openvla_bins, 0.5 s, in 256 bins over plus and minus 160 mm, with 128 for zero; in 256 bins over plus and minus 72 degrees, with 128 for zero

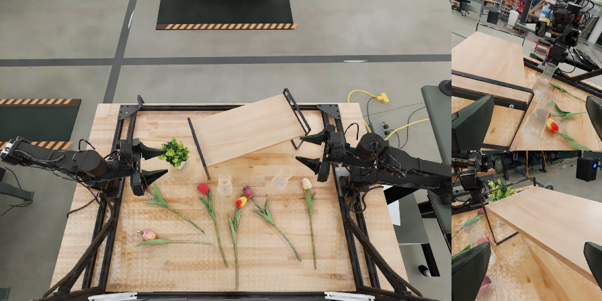R 243 -6 764, -93 -18 33, 33 -81 49, 73. L -193 34 730, 97 -16 21, 26 70 -66, 74. Camera 917, 0 -41 -91

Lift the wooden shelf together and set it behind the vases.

146 70 148 90 162 138 192 152 94 136 76 84 102 189
